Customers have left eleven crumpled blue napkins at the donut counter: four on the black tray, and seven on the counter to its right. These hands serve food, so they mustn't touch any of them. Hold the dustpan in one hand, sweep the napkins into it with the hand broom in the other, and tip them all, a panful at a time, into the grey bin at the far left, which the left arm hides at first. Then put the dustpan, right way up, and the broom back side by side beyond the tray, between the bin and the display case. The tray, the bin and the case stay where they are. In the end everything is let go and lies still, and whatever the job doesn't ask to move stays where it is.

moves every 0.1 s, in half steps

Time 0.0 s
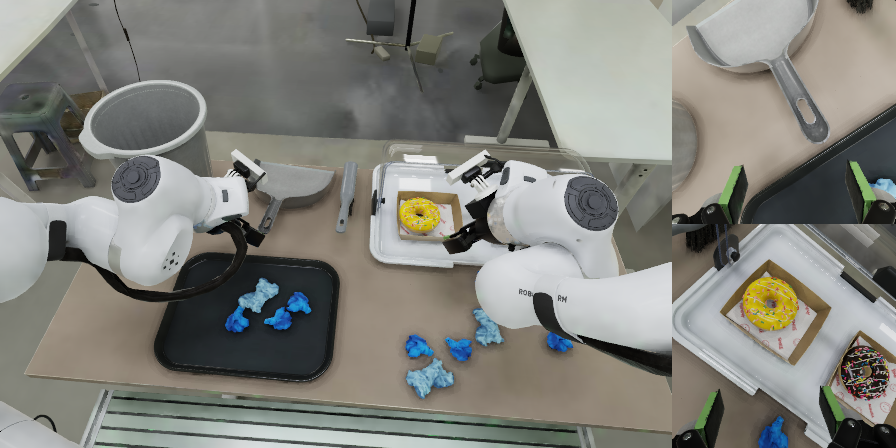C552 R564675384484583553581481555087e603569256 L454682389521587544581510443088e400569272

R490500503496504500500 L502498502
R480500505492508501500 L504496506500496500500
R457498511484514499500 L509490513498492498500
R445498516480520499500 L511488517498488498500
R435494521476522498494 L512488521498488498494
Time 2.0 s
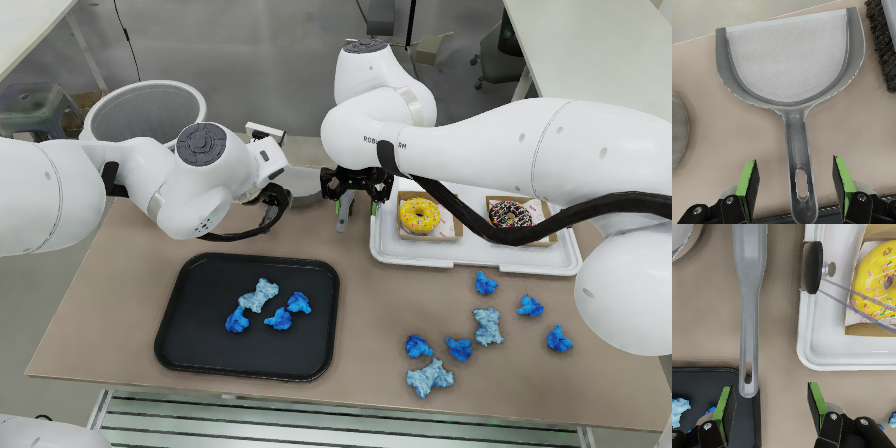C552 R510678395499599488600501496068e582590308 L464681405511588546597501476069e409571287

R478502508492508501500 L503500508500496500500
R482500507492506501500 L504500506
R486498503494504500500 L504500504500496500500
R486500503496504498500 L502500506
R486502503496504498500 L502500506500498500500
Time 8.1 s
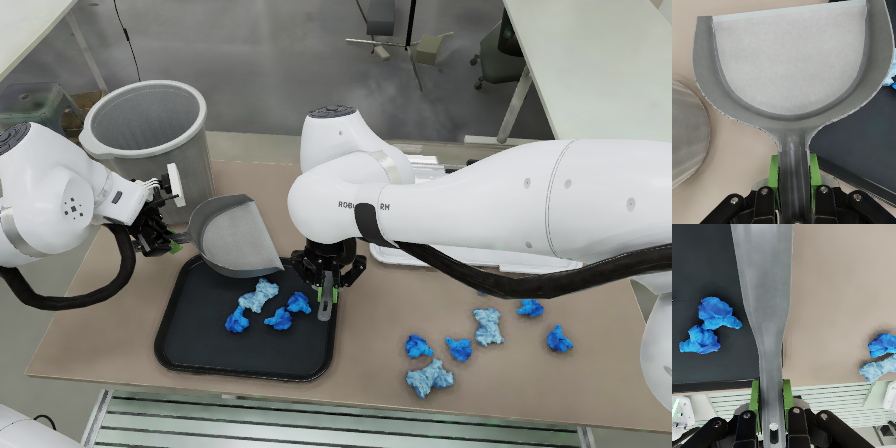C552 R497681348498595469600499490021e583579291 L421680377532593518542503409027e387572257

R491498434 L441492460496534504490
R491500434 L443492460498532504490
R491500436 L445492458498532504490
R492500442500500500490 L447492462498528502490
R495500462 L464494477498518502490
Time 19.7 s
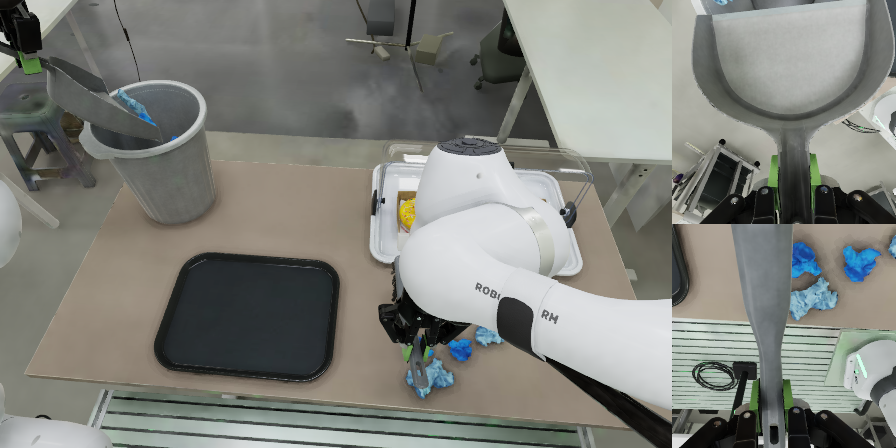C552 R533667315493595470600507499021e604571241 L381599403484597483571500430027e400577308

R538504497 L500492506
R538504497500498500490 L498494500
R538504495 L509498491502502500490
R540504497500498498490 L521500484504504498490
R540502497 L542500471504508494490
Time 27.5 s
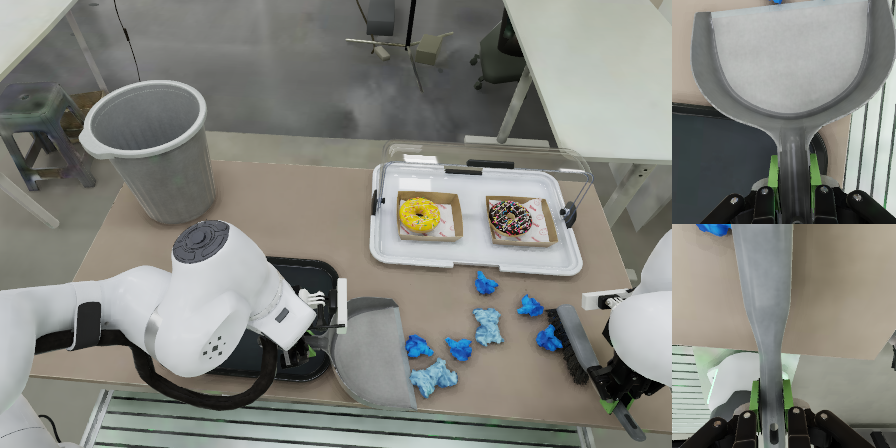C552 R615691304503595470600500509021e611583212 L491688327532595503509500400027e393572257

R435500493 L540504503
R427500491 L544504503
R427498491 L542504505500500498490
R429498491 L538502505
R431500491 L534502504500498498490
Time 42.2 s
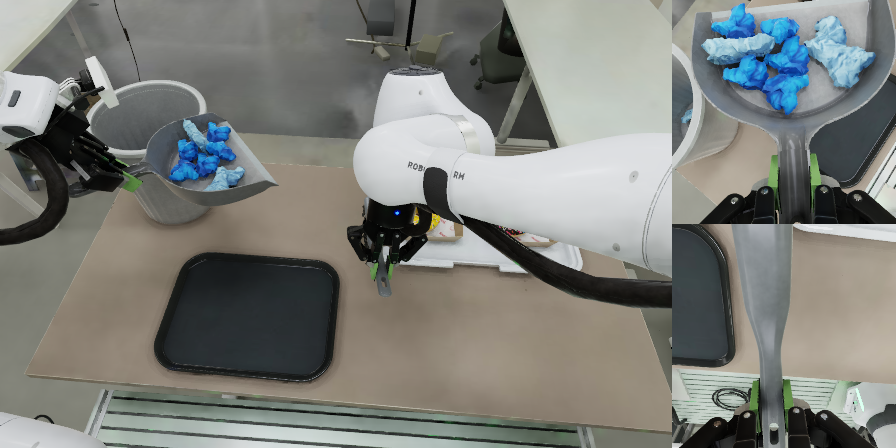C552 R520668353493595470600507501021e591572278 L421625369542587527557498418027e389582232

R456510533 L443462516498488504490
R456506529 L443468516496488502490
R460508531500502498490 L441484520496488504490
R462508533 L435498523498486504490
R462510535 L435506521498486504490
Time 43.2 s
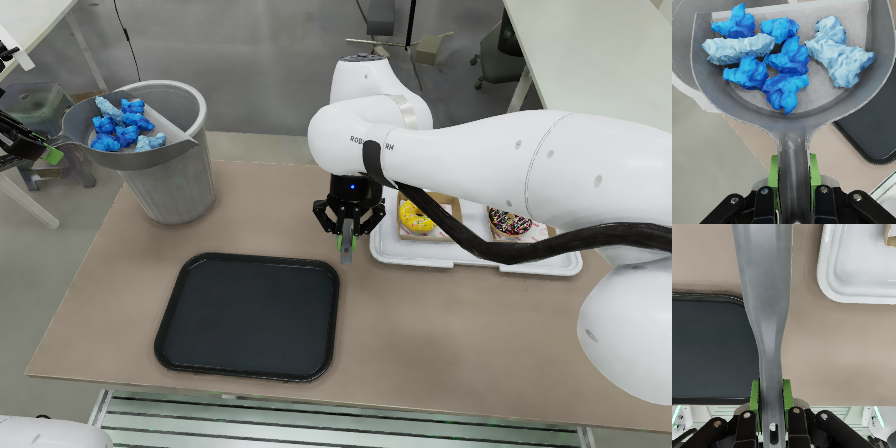C552 R506676373495595470600504496021e578585298 L388621379530589533575499434027e393577240

R498516550 L433506523498486504490e494490525
R498516556500504498490 L436500525494488506490
R497518562498504498490 L436494527493488509490
R498516550 L452492524492490507490
R497514542498502498490 L480476522485498511490
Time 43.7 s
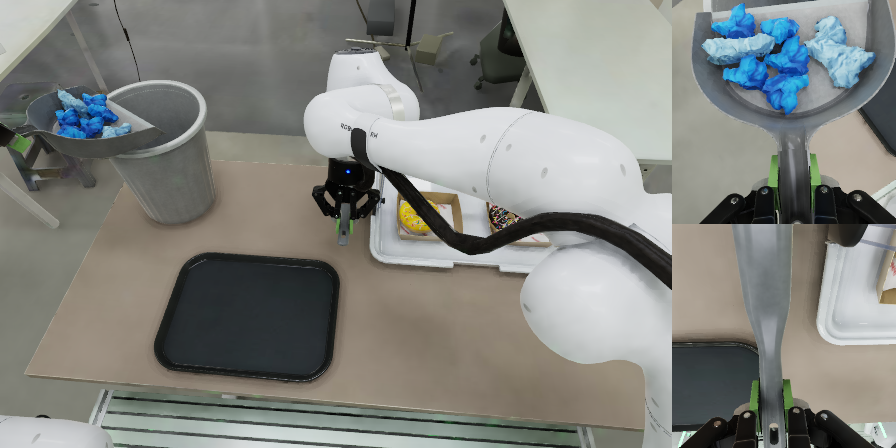C552 R505682387496595470600502493021e573594309 L374621384523592532581500441027e392574248

R499510542500504498490 L498458522475502518490
R500514550 L507442536470504524490
R498520550500502498490 L509446539470504524490
R499520538 L511450535470504522490
R500520528498502498490 L513448537472504522490
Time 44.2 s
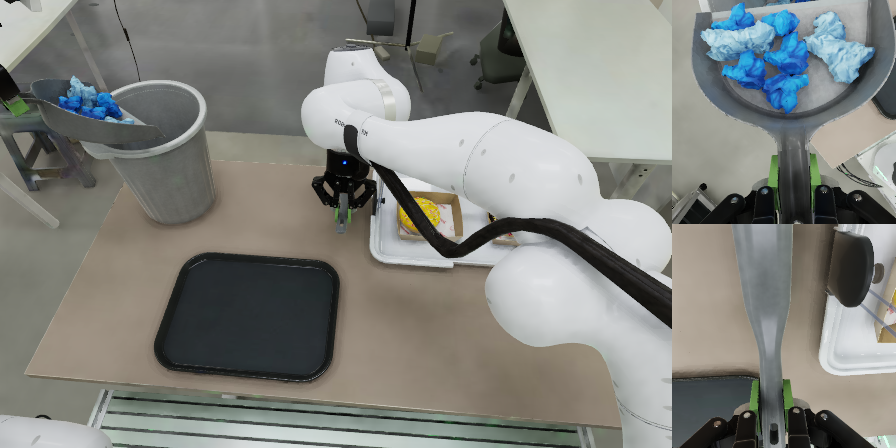C552 R505687398498596471600500490021e569606317 L376608393504600505578500437027e395570275

R501520518 L511454539474506522490
R501518512 L507464536479508520490
R500510504 L504476524485506511490
R500502502 L503480518489504509490
R502502502 L501484516491504511490
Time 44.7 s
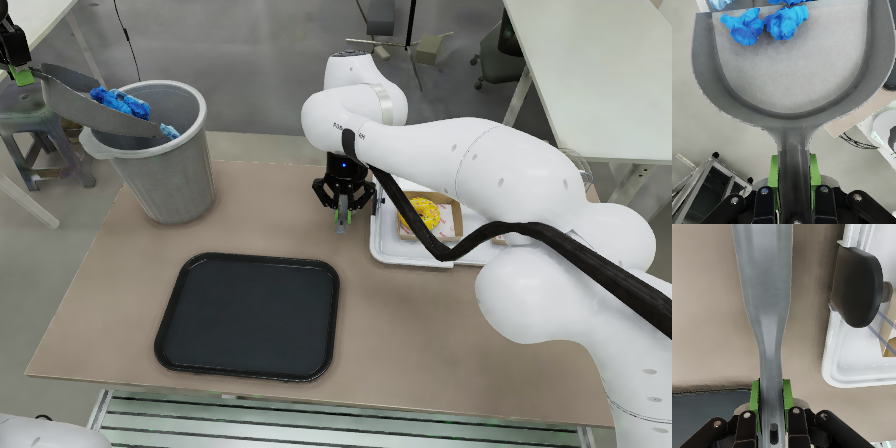C552 R505691400498595470599499490021e568610319 L378601400491599490574500433027e399573297

R502504502 L503486520491504511490
L503490516490504507490
R500500502 L499490512492504507490
R500500502 L499490512494504506490
L503490510494502506490
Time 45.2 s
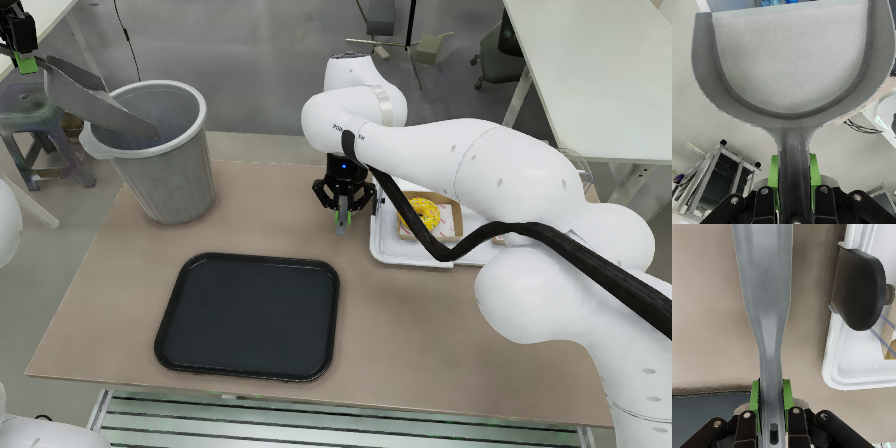C552 R505692400498595470599499490021e568611320 L380599403485598485571500430027e400577308

R502500502 L503492512494502506490
L501494510496502504490
L498496504
L496498498
L496500500
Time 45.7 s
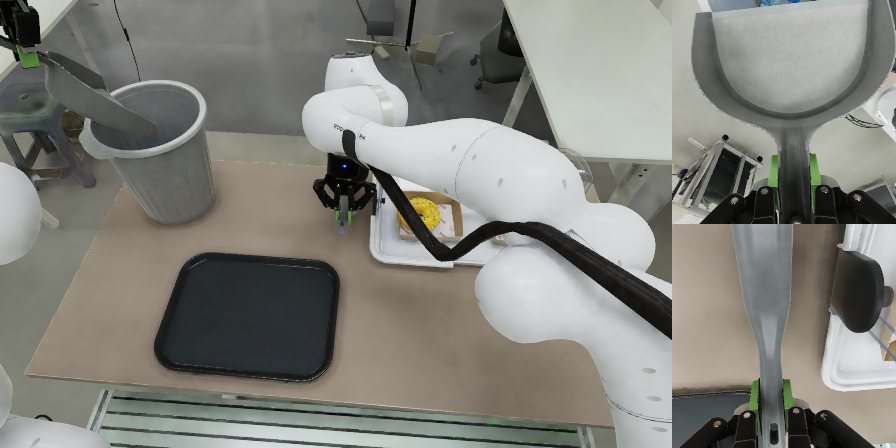C552 R505692401498595470599499490021e568611320 L380598405482597482571500429027e401580313

hold
hold
hold
hold
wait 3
R500502500500500500514 L510500499
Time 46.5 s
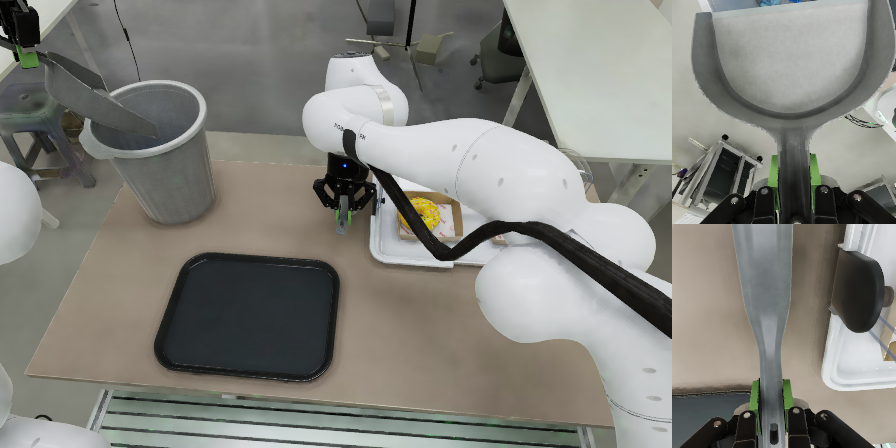C552 R505692401498595470599499490021e568611320 L380598405482597482571500429027e401580313

R500502500500500500508 L522500498502498500490
R500502500500500500533 L548500499506494498490
R500502500500500500527 L566500499510492495490
R500500500500500500523 L568502499510492493490
R500482494500500500516 L566504499510490495490
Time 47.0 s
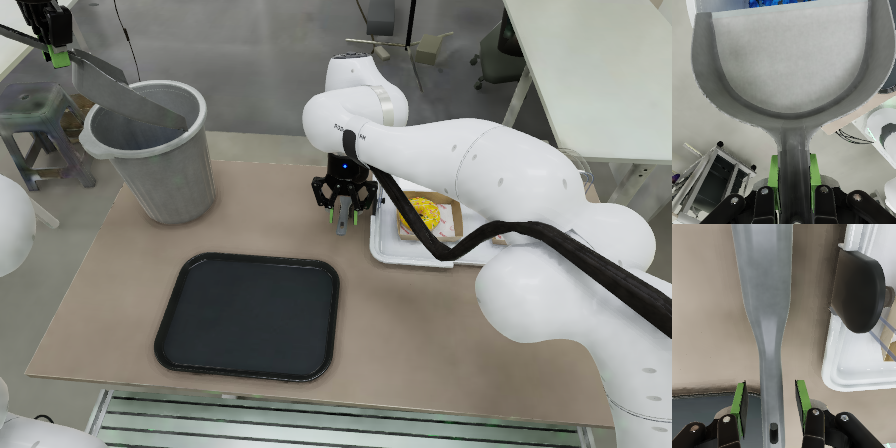C552 R505692400497595470599499490050e569610319 L394597405485598487574502433027e403577308

R497462488502500500507 L568504501510490495490
R499452484 L572502499510492495490
R504454470500500500507 L568502497510492493490
R509460459498500500507 L568502499510490493490
R509456453500500500507 L570502499510490495490
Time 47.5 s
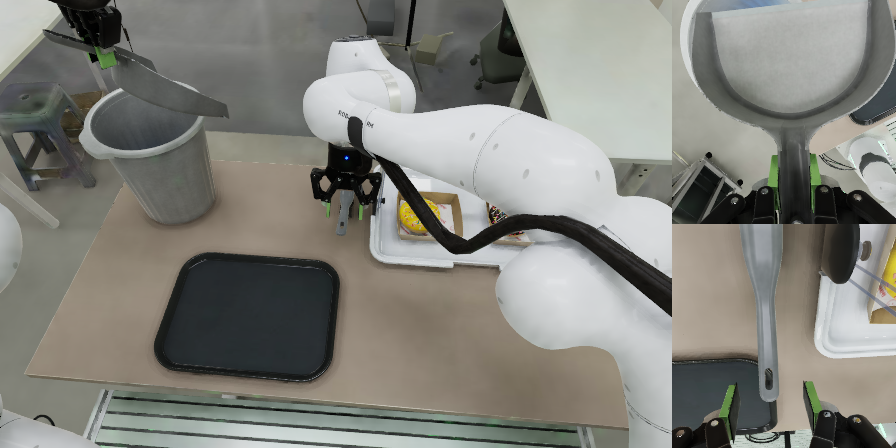C552 R506680393497595470600500490061e571601313 L412597405490599495580505440027e405575302

R510456449502502498510 L572502501510492495490
R510464443500502498510 L570502499510492493490
R514468443500500500508 L566502499510490493490
R514466445500500500510 L568502499510490495490
R514464443500500500510 L572502499510492495490
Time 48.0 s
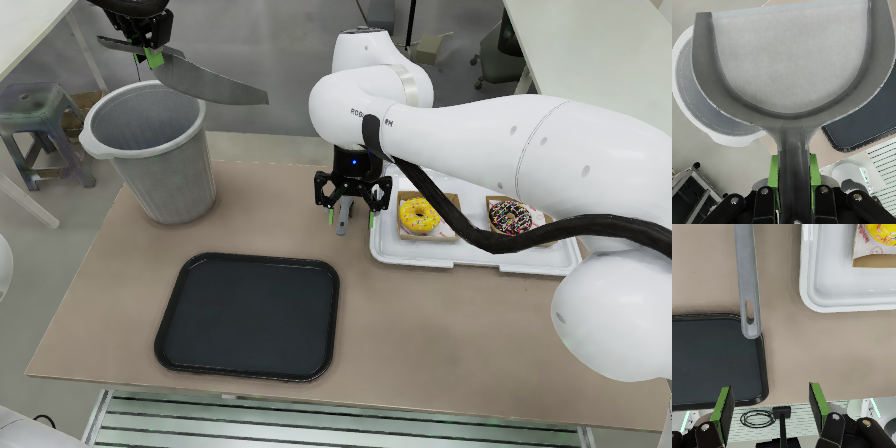C552 R509669379497595470600500490074e577587302 L430597405495600503584506447027e407573298

R510466443502502500510 L570502497510492495490
R508472451502502500510 L566502499510490493490
R509476457500500500506 L568502499510490493490
R508478465500500500505 L568502499510492495490
R507488481 L556526500510492495490
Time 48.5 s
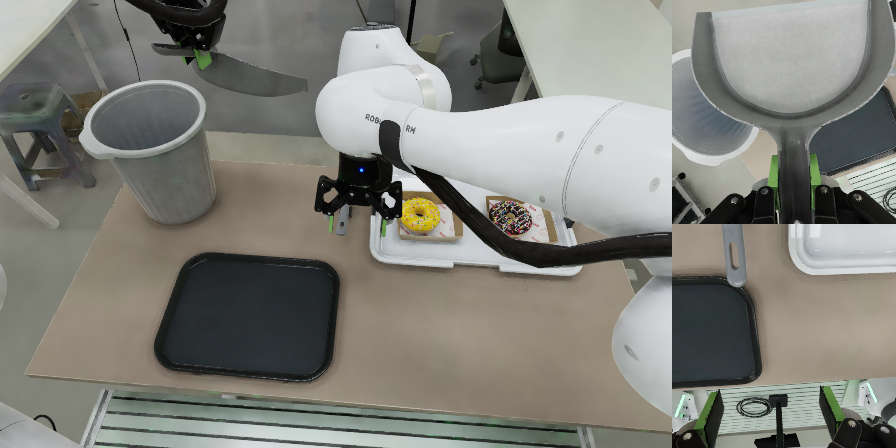C552 R511662368497596471600500490087e582580292 L448598405498599511588507454027e409572294

R502496494 L542550501510490495490
R498504502 L524550502508492495490
R498504502 L518550501508494495490
L510556501508492495490
L510574501508492495490
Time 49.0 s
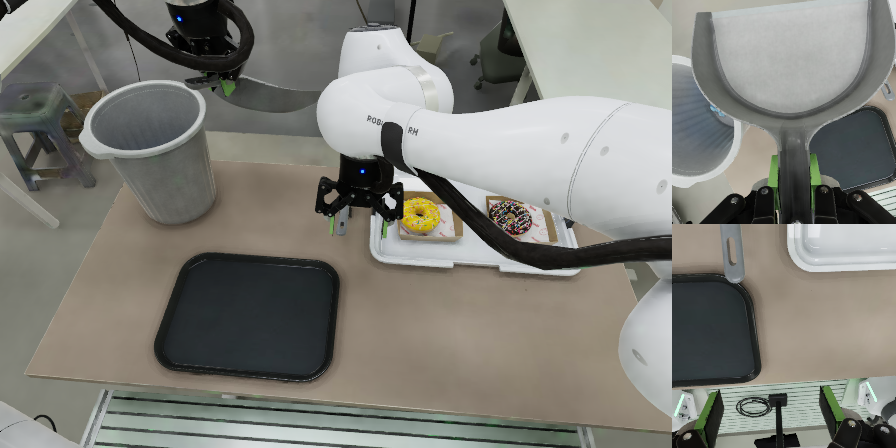C552 R511662367497596471600500490087e582579291 L454612406501598517592506460027e406571287

L512572501508494495490
L514568501510494495490
L512568501510492495490
L512570501508492497490
L510568501508494497490
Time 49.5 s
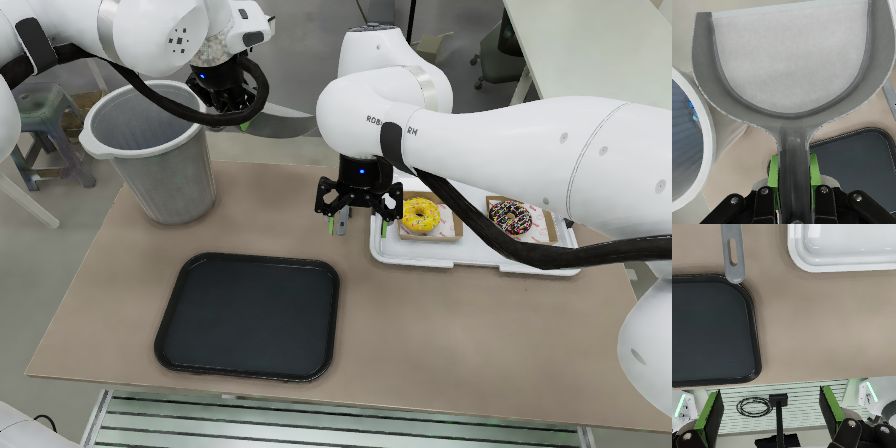C552 R511662367497596471600500490087e582579291 L458630407503597524594506466027e405570282

L512566503508494495490
L512568501508492495490
L510568501508492495490
L512568501510492495490
L510568503510492495490
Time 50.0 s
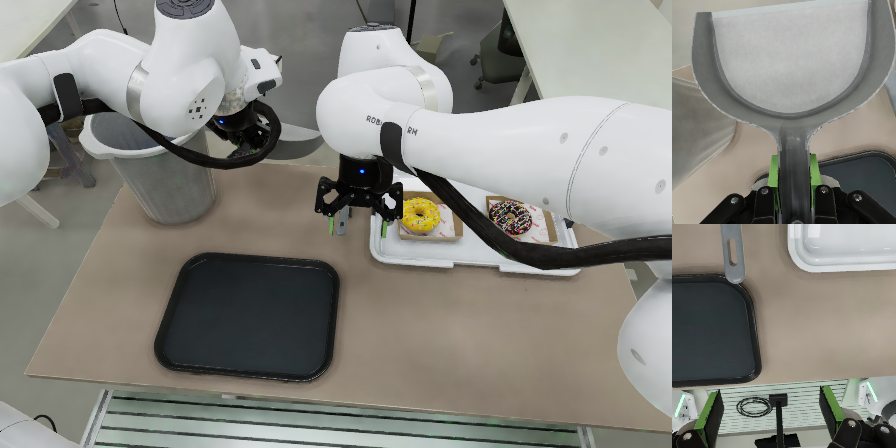C552 R511662367497596471600500490087e582579291 L461647408504595530596505472027e405570282

L510568503508494495490
L512568503508494495490
L512568505508492495490
L512570503510492495490
L510566505508492495490
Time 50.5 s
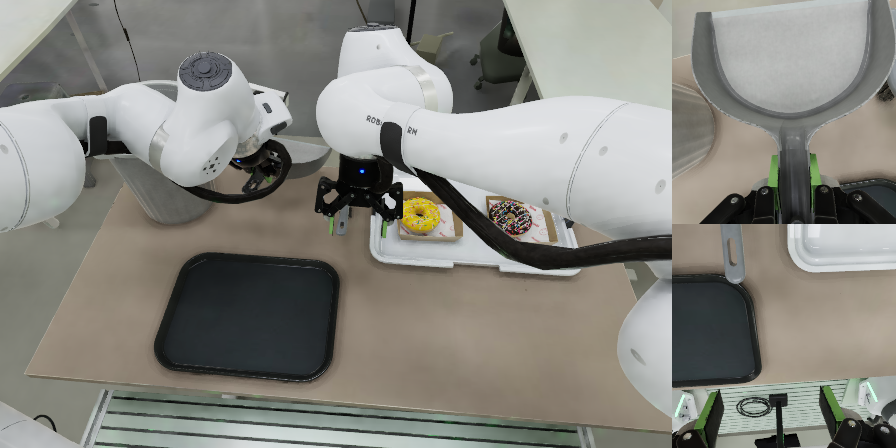C552 R511662367497596471600500490087e582579291 L464666409506593537598503478027e407571286

L508568503508492495490
L510568505508492497490
L512568503510494497490
L510562503508494495490
L506550504506494496490
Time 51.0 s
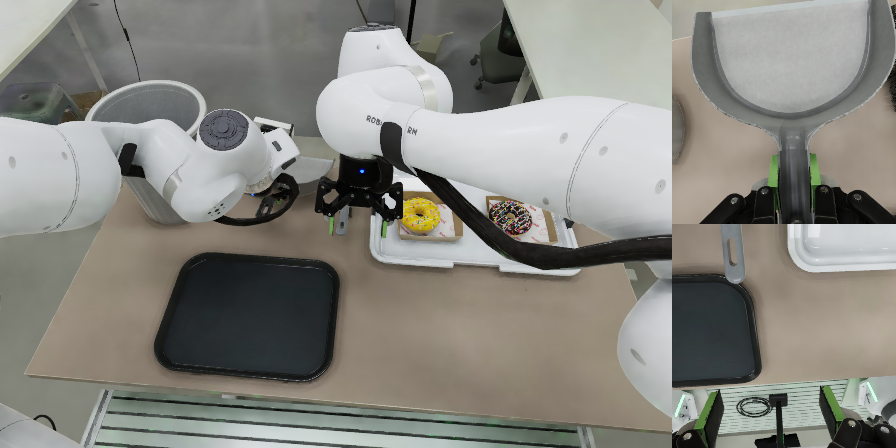C552 R511662367497596471600500490087e582579291 L467684410506590543599501484027e410572294

L502540502504496498490
L504532502504496498490
L502526500
L500514500
L500510500
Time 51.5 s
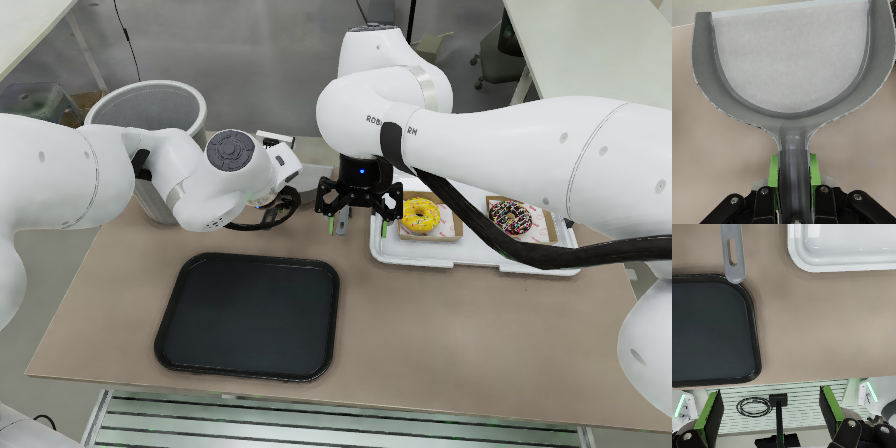C552 R511662367497596471600500490087e582579291 L468691410506589545599501485027e412574298

L498512500502498498490
L498516500
L498516498
L500512498
L500510498
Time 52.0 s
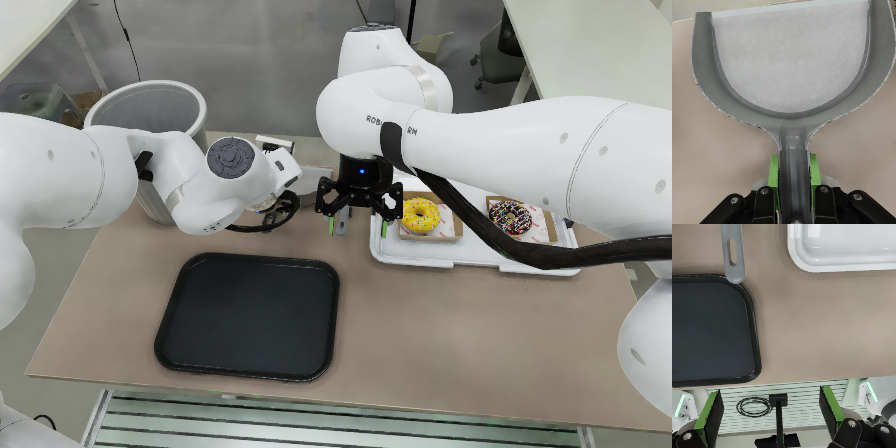C552 R511662367497596471600500490087e582579291 L467694410506589545599501486027e412575300

L500512498
L500506498
hold
hold
hold
hold
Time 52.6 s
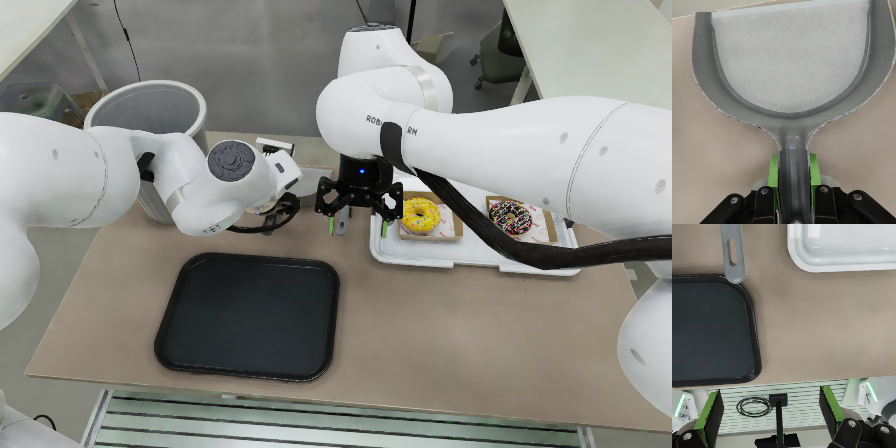C552 R511662367497596471600500490087e582579291 L467695410506589545599500486027e413575301

hold
L500500498502500500514
L500502500
L500502500500500500528
L500502500498500500521
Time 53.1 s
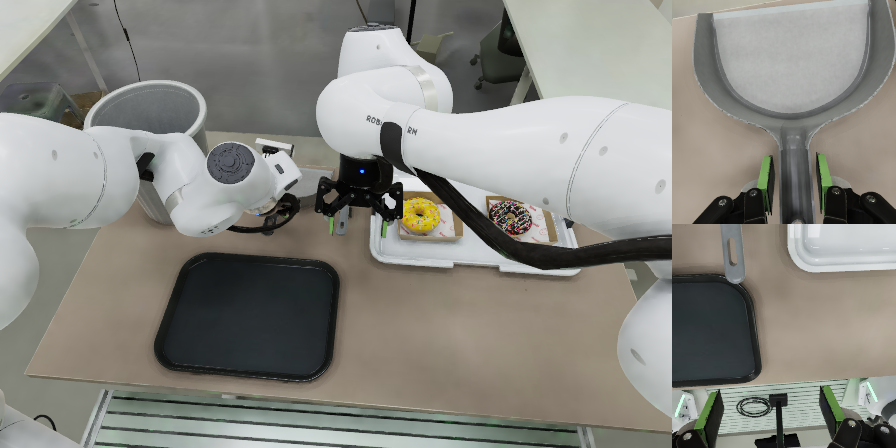C552 R511662367497596471600500490087e582579291 L467695410506589546599500486046e412575300

L500498498500500500513
L500492498
L497458484
L494428472
L490416445498500502520
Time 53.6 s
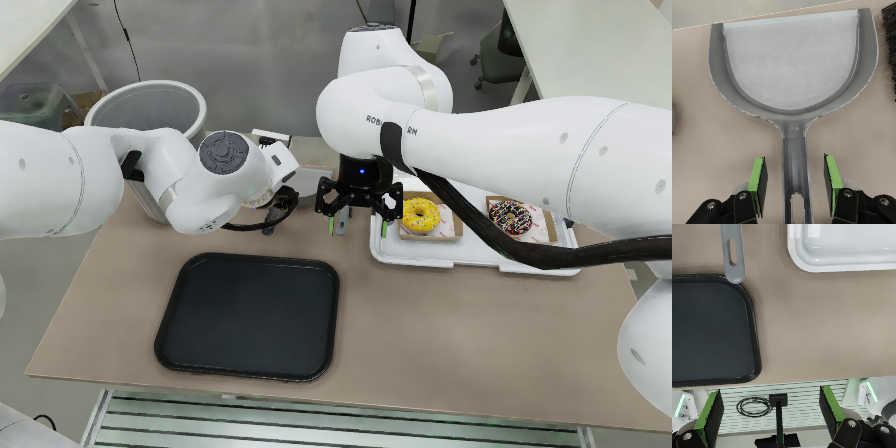C552 R511662367497596471600500490087e582579291 L467684407506588547599500486055e410572292

L489428429498500502520
L491454434498500500529
L490464451500500500520
L494482474500500500513
L499490484498500500505
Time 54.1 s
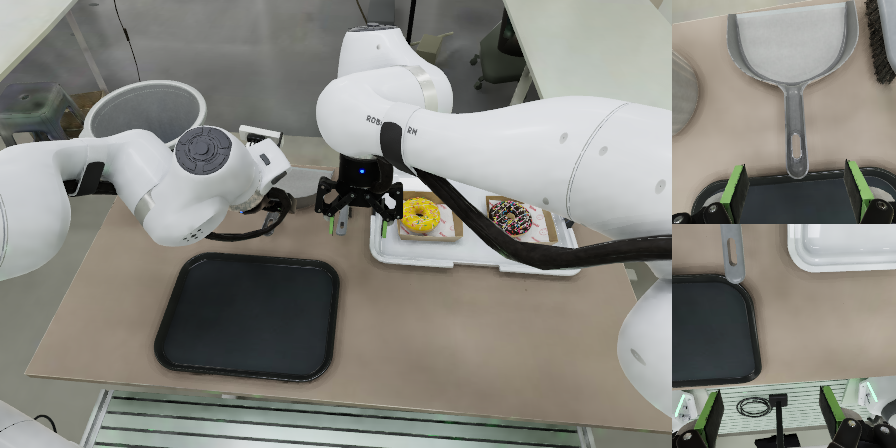C552 R511662367497596471600500490087e582579291 L465674394506588546599500486086e403569275

L500498496
hold
hold
hold
hold
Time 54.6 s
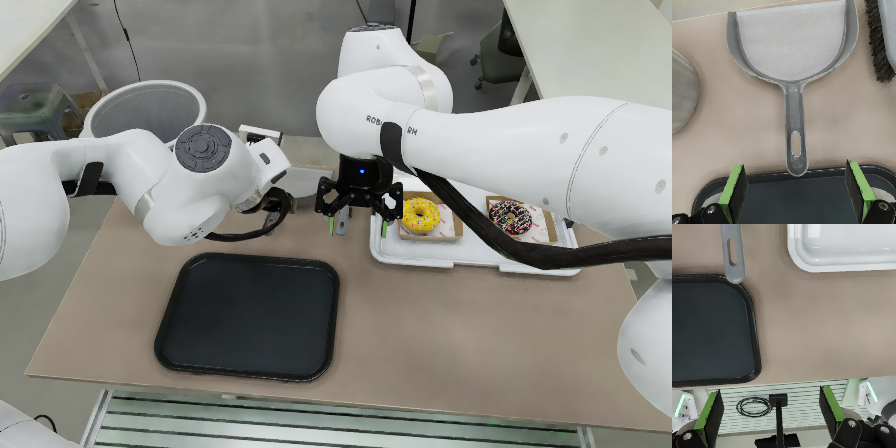C552 R511662367497596471600500490087e582579291 L465673394506589546599500486087e403569275

hold
hold
hold
hold
hold
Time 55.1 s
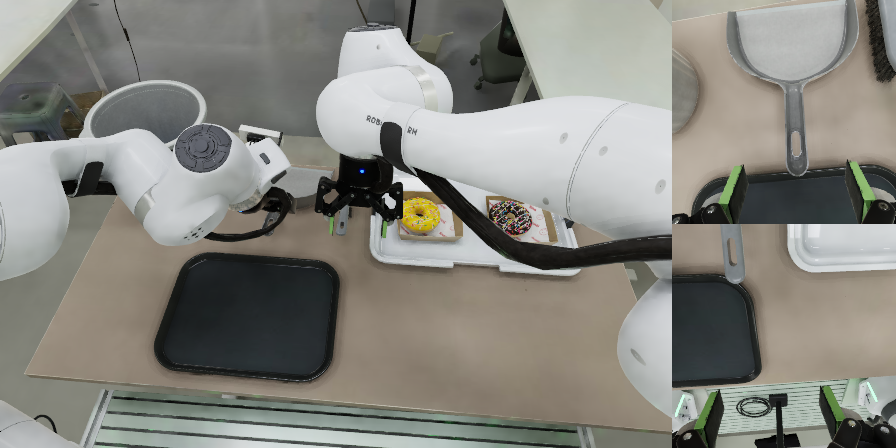C552 R511662367497596471600500490087e582579291 L465673394506589546599500486087e403569275

hold
hold
hold
hold
hold
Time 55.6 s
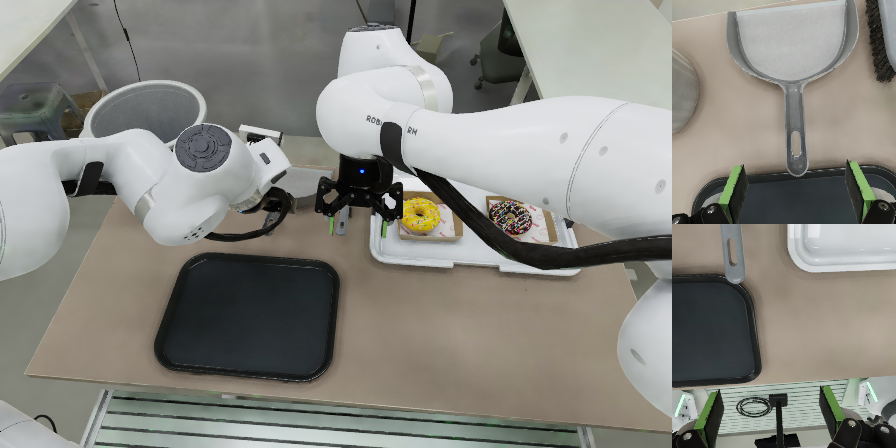C552 R511662367497596471600500490087e582579291 L465673394506589545599500486087e403569275

done
